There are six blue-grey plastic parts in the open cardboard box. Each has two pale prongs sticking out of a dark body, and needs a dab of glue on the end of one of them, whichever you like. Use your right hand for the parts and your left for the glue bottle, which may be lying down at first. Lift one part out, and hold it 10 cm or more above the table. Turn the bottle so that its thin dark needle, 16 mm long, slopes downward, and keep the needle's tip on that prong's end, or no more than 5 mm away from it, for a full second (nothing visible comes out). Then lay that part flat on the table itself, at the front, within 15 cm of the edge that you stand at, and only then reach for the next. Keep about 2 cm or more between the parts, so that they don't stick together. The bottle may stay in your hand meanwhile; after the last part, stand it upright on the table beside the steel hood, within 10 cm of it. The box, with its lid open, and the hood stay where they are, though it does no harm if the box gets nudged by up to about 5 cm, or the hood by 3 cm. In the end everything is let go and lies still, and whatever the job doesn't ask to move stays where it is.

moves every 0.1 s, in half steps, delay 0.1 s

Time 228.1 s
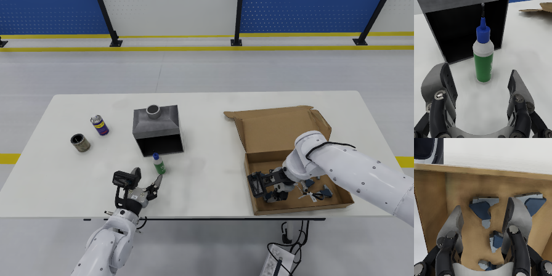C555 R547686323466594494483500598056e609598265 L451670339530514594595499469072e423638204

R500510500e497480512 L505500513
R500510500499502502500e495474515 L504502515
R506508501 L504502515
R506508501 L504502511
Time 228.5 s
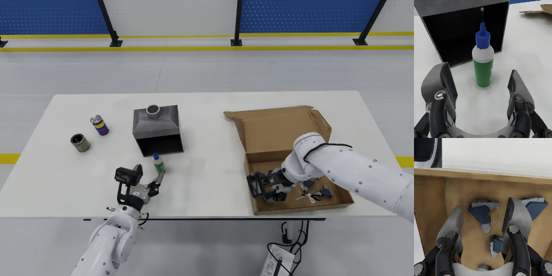C555 R546688323465594494483500599056e608595267 L452670342530514594595499469072e424639206

R502506501 L505500509
R502506501e495482511 L504500511
R501508498e493478515 L504500515
R506508501 L504502515
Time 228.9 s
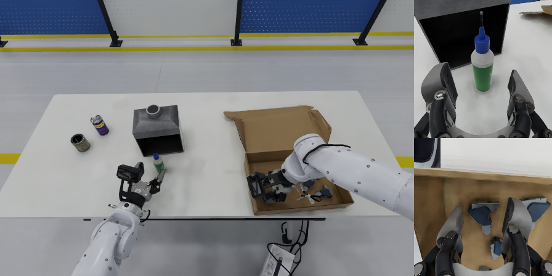C555 R546689323465593494483500599056e607594268 L453670344531514594595499469072e425639209

R504510500 L504502515
R502508501 L504502515
R500506500e493486510 L502500510
R502508501e492482512 L502500510
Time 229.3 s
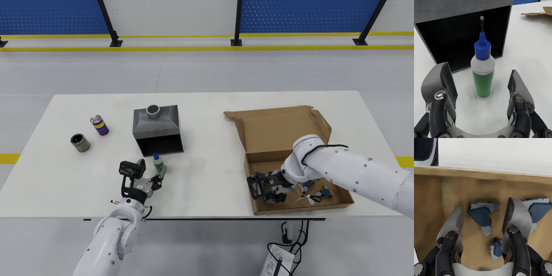C555 R546690323465593494483500599056e606592269 L454670347530514594595499469072e426640212

R506508501 L503502512
R506508501 L505500513
R502508501 L505500513
R500510500 L504502515
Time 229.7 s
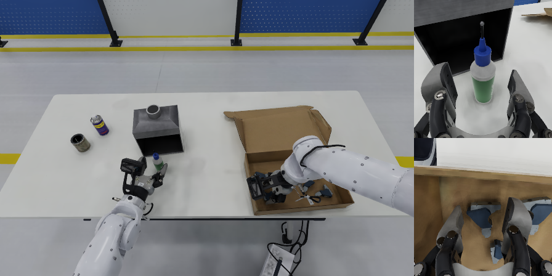C555 R546691323465594494483500599056e605590270 L454670350530514594595499469072e426640214

R501510498e490486511 L504502515
R501506498e490480513 L502500510
R506502501 L501500503
R505502503
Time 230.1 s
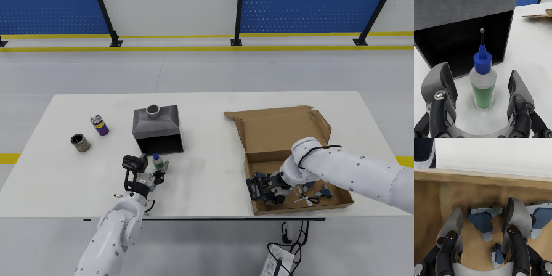C555 R546693323465594494483500599056e604589272 L455670352530514594595499469072e427640216

hold
hold
hold
hold
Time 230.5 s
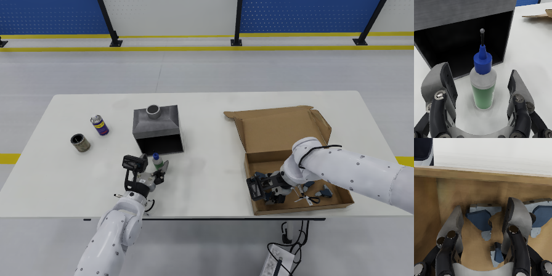C555 R546693323465594494483500599056e604589272 L455670352530514594595499469072e427640216

R500500500500502500460 L500502500501500498460
R500500500500502500460 L500500500501500498460
R501500498500500500460 L500500500498500499460
R501500498500500500460 L499498502500500500460
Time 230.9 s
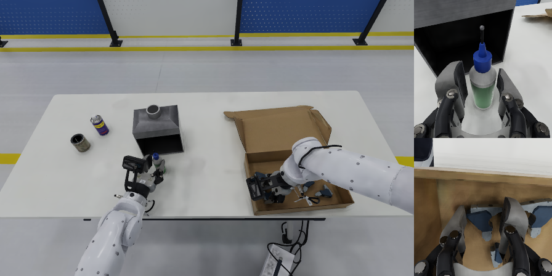C555 R546693323465594494484500599047e604589272 L455670352531514594595499469038e427640216

R500500500500500500460 L499496502500500500467
L499498502500500500467
L499498502500500500467
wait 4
R500484500494514504490 L500484500506500516490
R497466501487528509490 L500468500511498529490
